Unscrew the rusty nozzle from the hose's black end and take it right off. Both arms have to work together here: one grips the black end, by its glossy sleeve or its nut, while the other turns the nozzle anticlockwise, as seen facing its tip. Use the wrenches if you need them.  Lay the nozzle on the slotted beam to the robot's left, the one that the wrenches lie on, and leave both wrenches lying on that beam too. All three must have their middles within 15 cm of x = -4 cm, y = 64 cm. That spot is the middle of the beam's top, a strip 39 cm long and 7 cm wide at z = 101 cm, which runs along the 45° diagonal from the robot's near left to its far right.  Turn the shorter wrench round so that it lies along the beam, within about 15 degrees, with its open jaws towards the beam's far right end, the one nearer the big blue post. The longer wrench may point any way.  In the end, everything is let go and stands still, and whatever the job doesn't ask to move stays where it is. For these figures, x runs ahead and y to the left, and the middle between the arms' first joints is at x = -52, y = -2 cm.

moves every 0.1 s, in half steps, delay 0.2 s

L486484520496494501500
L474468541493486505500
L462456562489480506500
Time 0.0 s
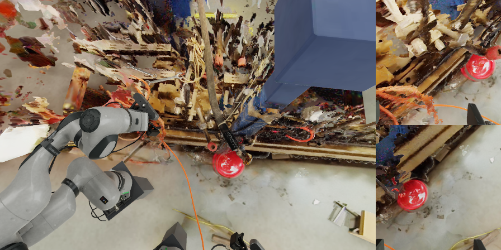C574 R559717200538588527562498421089e431668119 L464719322536589528561500421089e360666214

L458448574486476509500
L460448584485476512500
L463450587483474512500
L466454590481474513493
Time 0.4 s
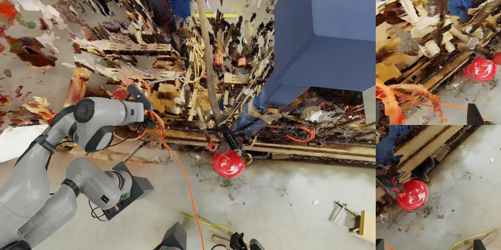C574 R559717200538588527562498421089e431668119 L459714329533590528567498426089e365663214

L469456593481474513493
L470460595481474513489
L471462597481474513494
L471464597481474513491
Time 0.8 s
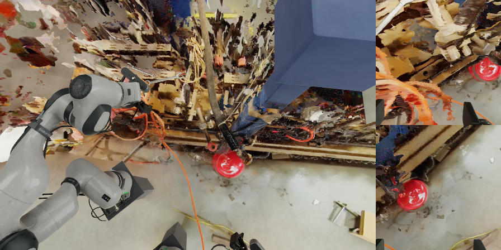C574 R559717200538588527562498421089e431668119 L454708341527593525576496435081e373654221

L471464599483474512495
L471466599483474512491
L471468599483474512494
L472472601484474514491
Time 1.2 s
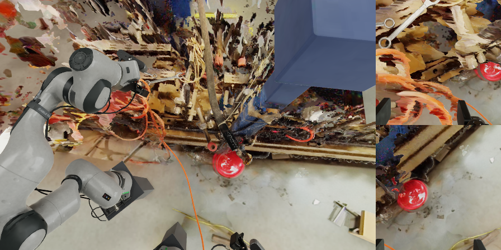C574 R559717200538588527562498421089e431668119 L449704354521595521583494444070e382646232

L472474601484474514495
L473476603483474512491
L473478603483474512495
L473480603483474512495
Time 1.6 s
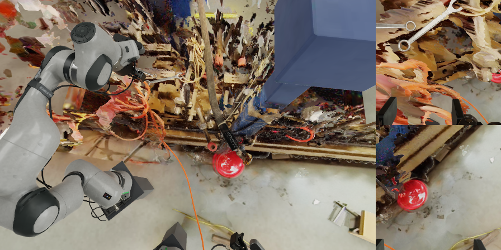C574 R559717200538588527562498421089e431668119 L445701367515597517589494455060e390642245

L475482604483474512500
L477486603484474510500
L479488603484474510500
L483492597484474508500
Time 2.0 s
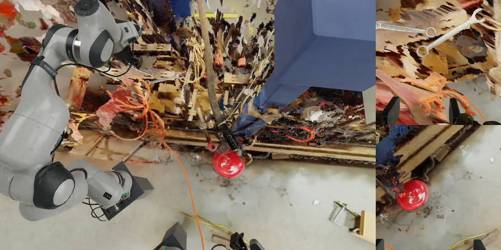C574 R559717200538588527562498421089e431668119 L441700381508599511594496466055e399640259

L487494585485478505500
L492494575487480505500
L497490552491486503500
L500490542492488503500
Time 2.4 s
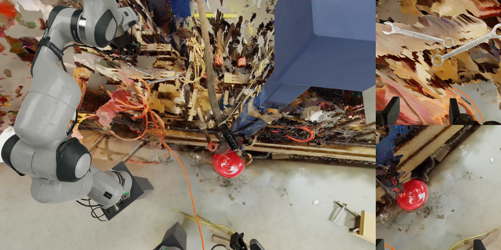C574 R559717200538588527562498421089e431668119 L437700394503600506597499477055e406641273

L499488534492490501500
L498488530494490500500
L497490529494490500500
L500492523494490500500
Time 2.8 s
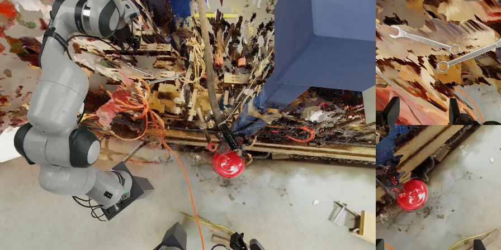C574 R559717200538588527562498421089e431668119 L436701400500600503598500481055e410644281

L502492523494490500500
L501492521496492499500
L501492521496492499500
L501492515495494498500
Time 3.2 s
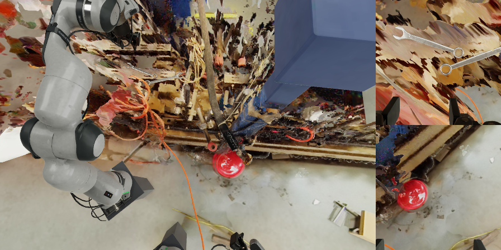C574 R559717200538588527562498421089e431668119 L434701404499600501599501484055e412646286

L503490509497494497500
L504490505497496497500
L505488502
L506488500
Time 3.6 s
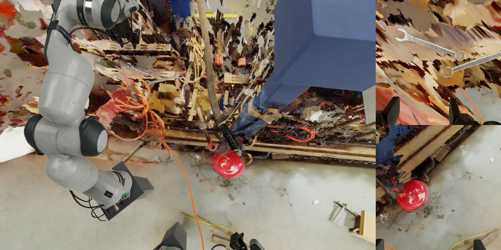C574 R559717200538588527562498421089e431668119 L434702406499600500599501486055e413647289

L506490500
L506490500
L506490498
L506490498
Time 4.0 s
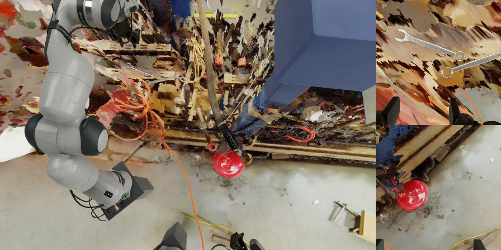C574 R559717200538588527562498421089e431668119 L434701406499600500599501486055e413647289

L506490498
L504490499
L504490499
L504492501
L504494501
L504496501
L503496501
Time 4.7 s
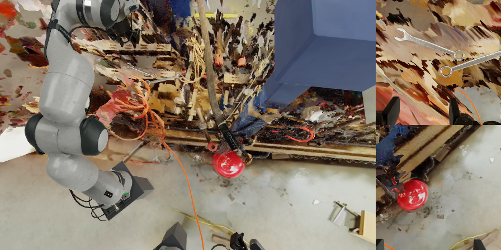C574 R559717200538588527562498421089e431668119 L434701406499600500599501486055e413647289

L503496501
L503494501
L502494499
L502494499
L504494499
L504494499
L501520508499480498500
L498544518499464498500
L497568527499452498495
L497582533499446498495
L499588532501444497494
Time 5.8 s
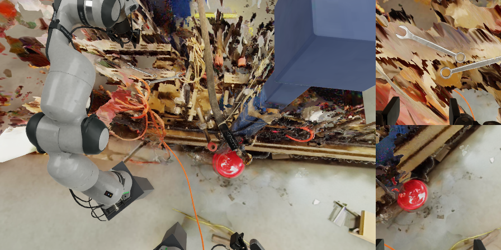C574 R559717200538588527562498421089e431668119 L434704407499600499600501496054e414648291

L498588530501442497500
L499586528504442499500
L499582526504442499500
L500582523504442499495
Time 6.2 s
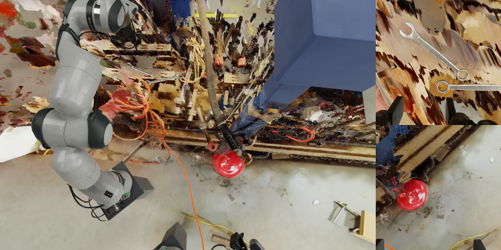C574 R559717200538588527562498421089e431668119 L433717412499600498597502524048e415650295

L501582521503442497495
L500584519503442497494
L500584519504442499500
L502584516504444499500
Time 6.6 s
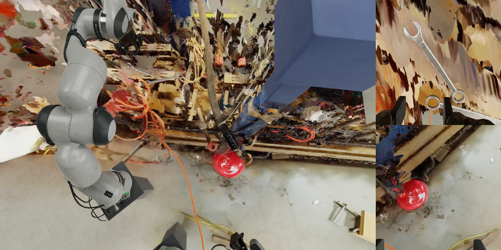C574 R559717200538588527562498421089e431668119 L432730415499600497586502551042e417652298

L503584516504444499500
L505584513504444499500
L504584511504442501500
L503586509504448501500
